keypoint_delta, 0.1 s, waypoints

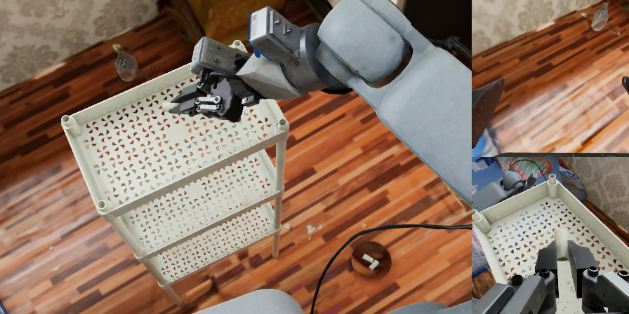R -119 773 394, -78 62 6, 9 1 100, 12. L -643 1276 478, 6 59 81, 100 -3 -5, 101. Camera 1658, -4 92 38, 100 5 0

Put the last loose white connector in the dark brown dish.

R549459529503502514501502490
